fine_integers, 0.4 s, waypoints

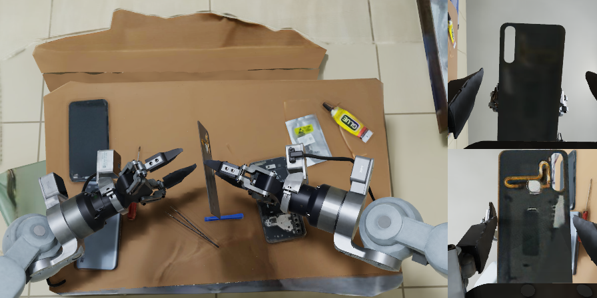R 435 -13 174, 50 84 -19, 2 -23 -97, 73. L 460 27 169, 31 -94 16, 0 17 99, 92. Camera 118 16 1211, 32 -4 -95, -14 -99 0
43529,-1296,17435,-17482,3557,-4870,7262,45978,2704,16919,13884,2685,2215,9220

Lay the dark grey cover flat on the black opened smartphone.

43441,-1343,17675,-16992,3767,-4640,6685,45881,2689,16887,13925,2640,2191,9220
